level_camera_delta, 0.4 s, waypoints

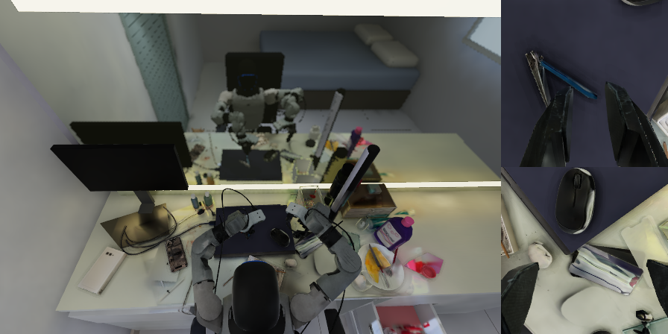R 210 826 389, -22 97 14, 55 0 84, 82. L 18 915 418, 33 92 19, 44 2 -90, 21. Camera 995, 1 76 65, 100 -2 0

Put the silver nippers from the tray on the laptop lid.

R500500500500500500501 L535514380500562496501
